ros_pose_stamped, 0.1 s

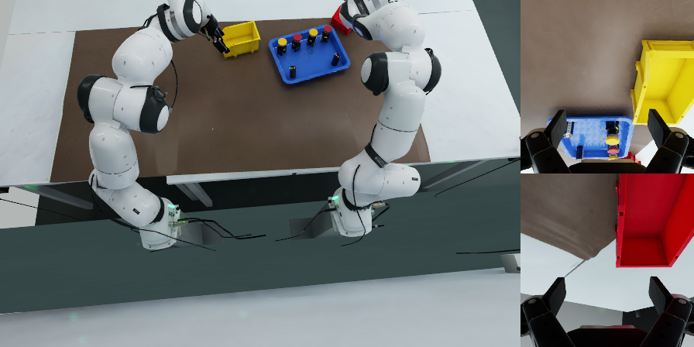R 833 -571 162, 40 -46 -79, 77 64 1, 87. L 643 77 167, 10 -42 -90, 97 23 0, 87. Camera -243 -16 1138, 30 -2 -95, -6 -100 0
right_pose: {position: {x: 0.8328, y: -0.5709, z: 0.1618}, orientation: {x: 0.402, y: 0.856, z: -0.132, w: 0.297}}
right_gripper: {position: 0.0869}
left_pose: {position: {x: 0.6434, y: 0.0768, z: 0.1669}, orientation: {x: 0.607, y: 0.764, z: -0.135, w: 0.174}}
left_gripper: {position: 0.0871}

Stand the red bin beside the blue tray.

right_pose: {position: {x: 0.7646, y: -0.5785, z: 0.1658}, orientation: {x: 0.394, y: 0.871, z: -0.121, w: 0.267}}
right_gripper: {position: 0.0876}
left_pose: {position: {x: 0.6433, y: 0.0768, z: 0.1669}, orientation: {x: 0.607, y: 0.764, z: -0.136, w: 0.174}}
left_gripper: {position: 0.0872}
